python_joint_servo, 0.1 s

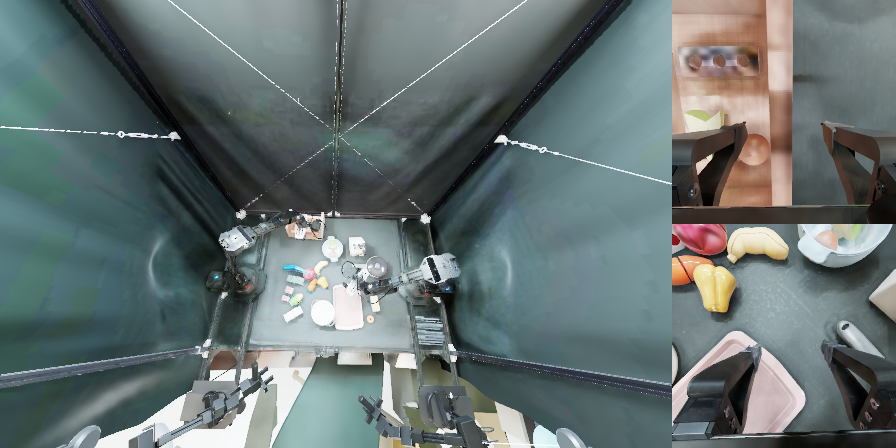R joints 11 1 40 -57 36 97, 25 -83 66, 41 47 -78, 77 -64 1, 63. L joints 46 15 14 -7 58 54, 278 173 56, -4 -12 -99, -100 9 3, 61. Camera -227 7 1228, 44 -2 -90, 2 -100 3
right.servo_j([0.194, 0.025, 0.702, -0.999, 0.631, 1.685])
right.gripper.move(0.063)
left.servo_j([0.804, 0.256, 0.239, -0.129, 1.018, 0.940])
left.gripper.move(0.061)

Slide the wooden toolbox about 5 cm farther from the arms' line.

left.servo_j([0.827, 0.123, 0.199, -0.121, 1.157, 0.936])
left.gripper.move(0.063)
